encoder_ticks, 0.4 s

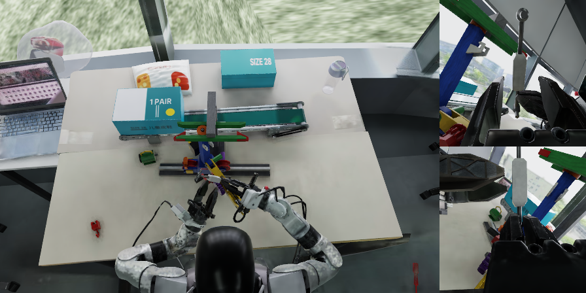R joints -28 -46 17 -32 27 10 22, 283 -4 202, 50 87 -1, 76 -44 48, 5. L joints -34 54 -70 -26 -46 -56 30, 261 39 223, 75 -45 49, -66 -62 43, 36. Camera -30 8 1063, 45 0 -90, -3 -100 -2
1731,1529,2240,1680,2356,2159,2294,5,1660,2661,1254,1754,1523,1406,2386,36

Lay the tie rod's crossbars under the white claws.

1728,1532,2241,1677,2356,2160,2293,0,1642,2659,1256,1757,1506,1412,2384,35
